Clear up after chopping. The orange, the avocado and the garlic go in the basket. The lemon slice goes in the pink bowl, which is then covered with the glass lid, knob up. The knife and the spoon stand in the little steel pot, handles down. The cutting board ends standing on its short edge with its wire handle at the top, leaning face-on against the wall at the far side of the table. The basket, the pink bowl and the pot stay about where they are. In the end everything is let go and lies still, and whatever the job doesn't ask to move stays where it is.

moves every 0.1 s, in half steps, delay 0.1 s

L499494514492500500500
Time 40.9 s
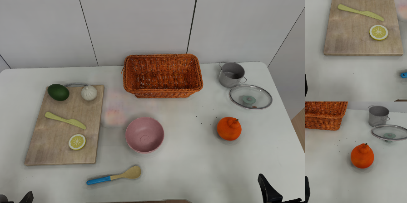C557 R572616281493545589599497510100 L421626273498560580600499503100

L499486528482500499500
L497480556472500499494
L497472576468500499494
L500482600464502500493
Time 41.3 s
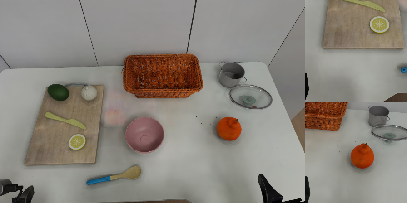C557 R572616281493545589599497510100 L421625279498573569600500503095

L503494614460502500500
L510516625460506500494
L518534631460508500500
L530560629460512500494
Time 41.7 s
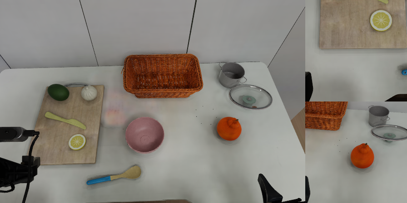C557 R572616281493545589599497510100 L421628297499588547600500501087

L540578628460516500500
L549598616462516500500
L553612606464516500500
L554608587470514501500
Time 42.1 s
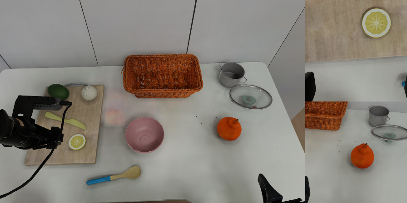C557 R572616281493545589599497510100 L428645316501597522600501492084

L551604570474514501500
L540578548482510501500
L531556533490506500500
L519528519
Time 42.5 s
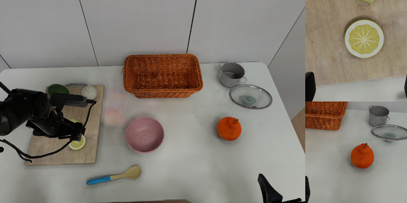C557 R572616281493545589599497510100 L433660323501600508599501486084

L513510515
L510500510
L510498510
L510498508
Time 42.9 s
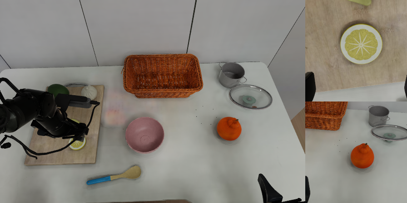C557 R572616281493545589599497510100 L434661324501600508599501486084

L510498508
L508498506
L504500504
hold
